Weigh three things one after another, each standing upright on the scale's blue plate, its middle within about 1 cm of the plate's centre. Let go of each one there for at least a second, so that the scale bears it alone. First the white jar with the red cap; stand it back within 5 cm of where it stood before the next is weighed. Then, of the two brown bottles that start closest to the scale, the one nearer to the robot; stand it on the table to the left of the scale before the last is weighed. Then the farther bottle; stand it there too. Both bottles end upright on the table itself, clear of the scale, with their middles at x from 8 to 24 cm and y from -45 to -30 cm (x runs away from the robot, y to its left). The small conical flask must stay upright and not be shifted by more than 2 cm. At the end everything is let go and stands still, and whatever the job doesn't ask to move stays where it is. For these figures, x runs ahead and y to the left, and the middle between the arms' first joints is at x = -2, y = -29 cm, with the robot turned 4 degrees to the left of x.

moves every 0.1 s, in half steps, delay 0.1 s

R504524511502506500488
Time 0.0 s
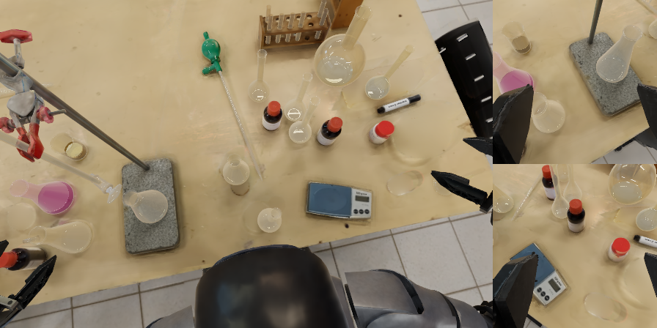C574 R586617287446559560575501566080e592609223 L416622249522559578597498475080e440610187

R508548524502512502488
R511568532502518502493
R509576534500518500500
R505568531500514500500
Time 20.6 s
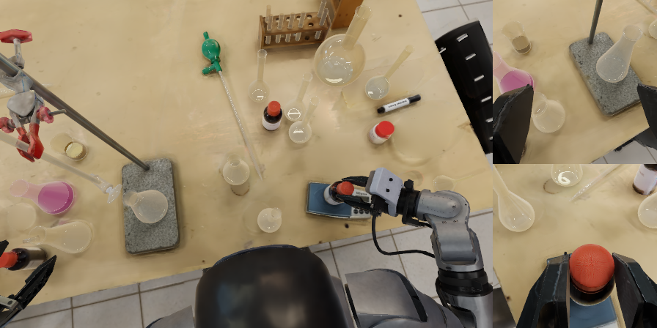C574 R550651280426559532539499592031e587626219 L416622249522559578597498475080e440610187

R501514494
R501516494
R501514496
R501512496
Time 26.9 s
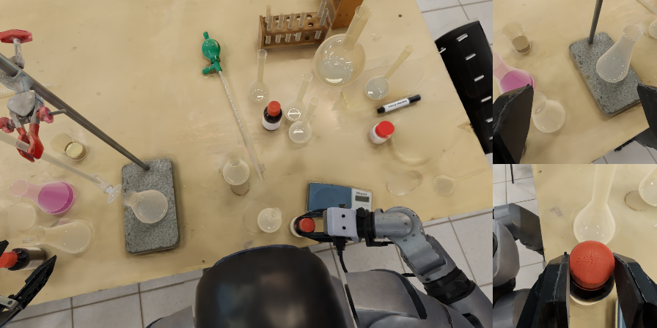C574 R531657262419558504504499600031e589622218 L416622249522559578597498475080e440610187

R502502500498500498523 L523516508502510498482
R502500500498500498523 L548534516506522499482
R502498498498500500518 L546530516506522499490
R498496500 L554530515505522497500
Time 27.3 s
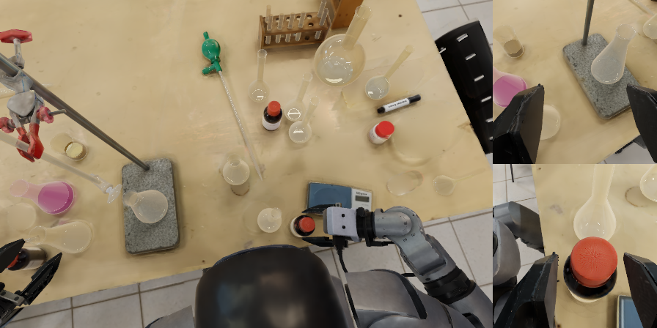C574 R532658262420559503505501600050e589622218 L420625251527557578595498469063e441613186

R498496500 L562532516507524495500e512512488
R498496502 L576538518509528493500e514518486
R498496502e505488505 L556526515507522495500
R498496500e505488505 L559522513508522491500
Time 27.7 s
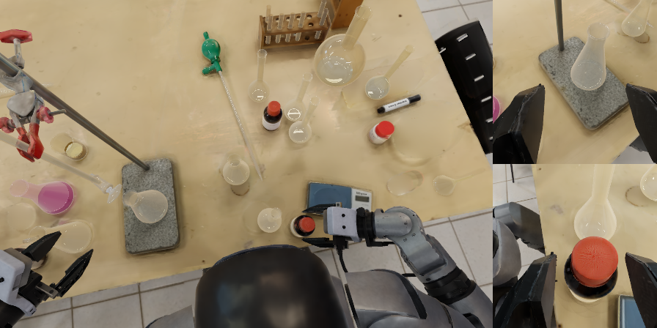C574 R532658262419559503505501600051e589621218 L430631253538553575590497457062e443616185

L567522513510522489500
L583526513510526487500
L565520510508520489500
R506492501500504500509 L567518511506518487500
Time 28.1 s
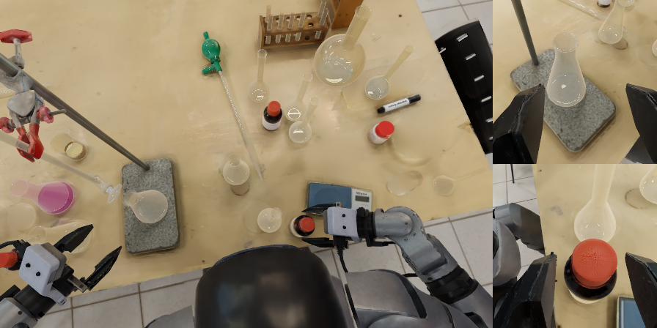C574 R531657262419559503504500600051e589620218 L441635255550547573584495446062e445621184

R510484500500508500509 L573516512506518485500
R514476500502510500506 L587518514509522483500
R510478502504508501500 L569514509506518487500
R520478503504510503500e499472480 L571510511505516485500
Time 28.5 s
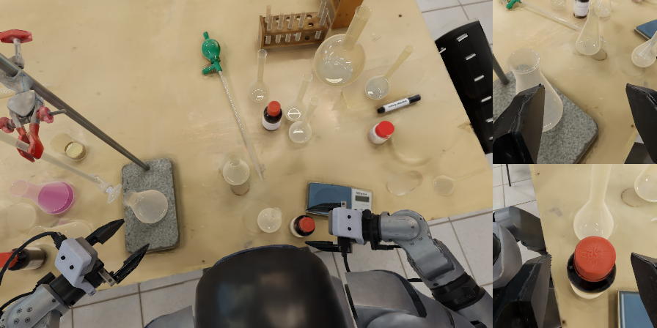C574 R533655261419558507509501600060e589618216 L453638257560540569577491437062e446624184

R530476501503512505500e495470471 L577508514505516483500
R538474502503516505500 L589508516505518481500
R527478506506512503500 L567508509503514484500
R543480509504516503500 L567506511503512484500
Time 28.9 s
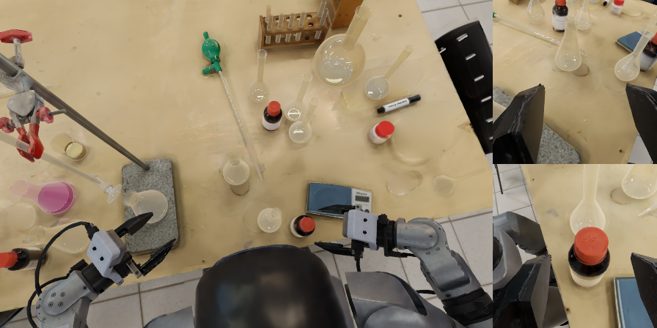C574 R538652261419556514517501598060e587614210 L465639260569532565571488431062e447628185

R563480510503522505500 L572504518503510482500e489508517
R571480511503526505500 L576502520503512482500e485506520
R573480522502524502500 L573500522501512484500
R574478530500524498500 L569496525502508486500
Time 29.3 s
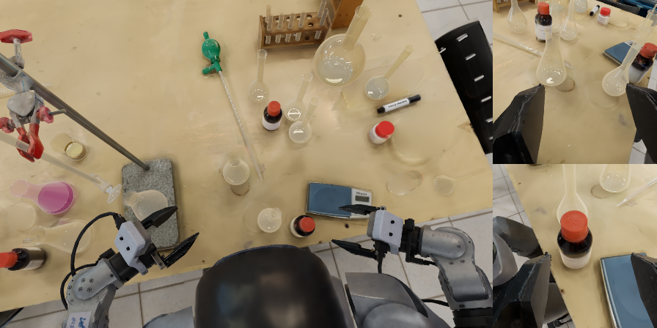C574 R548648262419554525530500595060e585612205 L475640264574526562567484427062e445630188

R575478534500526498500 L567498523500508486500
R573478540499528496500 L561502522496506487500
R574478546499528494500 L559502526496504489500
R569476548497526493500 L555502523495504491500
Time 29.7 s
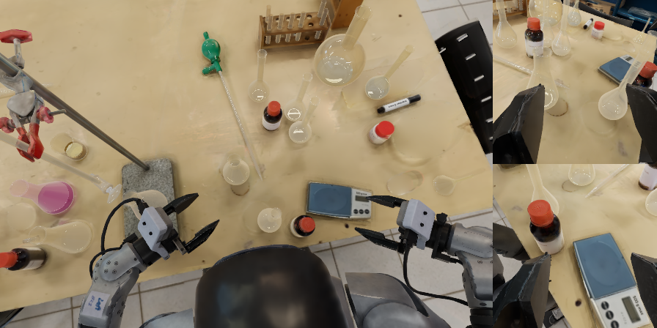C574 R559645268424554536543500590060e585611206 L484639270576520562565482426062e442634195

R571474550497530493500 L553502525497502493500e484512550
R573472552499532494500 L552502527495502493500e483512554
R569474550499530494500 L548500526497502493500
R566476545501528496500 L549498534497500493500
